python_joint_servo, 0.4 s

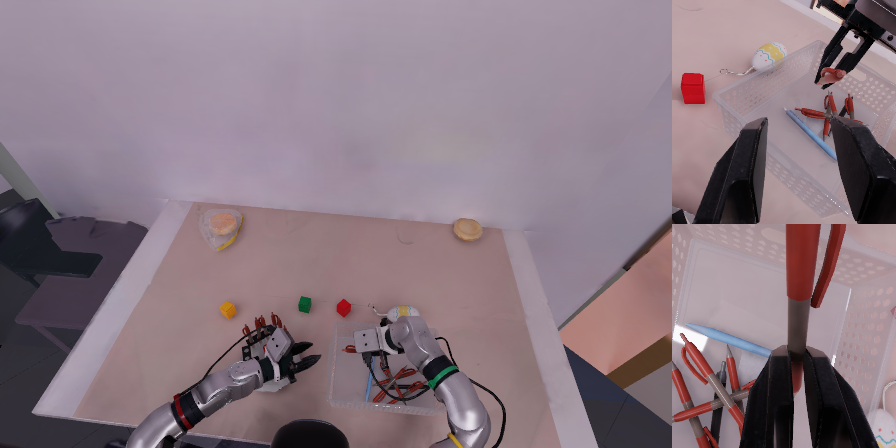R joints -99 -62 88 15 39 9 68, 340 -100 125, 9 45 -89, 96 21 20, 8. L joints -47 76 -38 -28 -94 20 -4, 306 37 178, 52 -81 -28, -77 -58 24, 36. Camera -46 -31 991, 68 3 -73, 6 -100 1
right.servo_j([-1.734, -1.080, 1.540, 0.268, 0.688, 0.155, 1.181])
right.gripper.move(0.008)
left.servo_j([-0.822, 1.329, -0.665, -0.488, -1.643, 0.348, -0.068])
left.gripper.move(0.036)

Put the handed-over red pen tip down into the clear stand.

right.servo_j([-1.750, -1.100, 1.486, 0.172, 0.810, 0.288, 1.088])
right.gripper.move(0.000)
left.servo_j([-0.761, 1.253, -0.676, -0.531, -1.588, 0.251, -0.009])
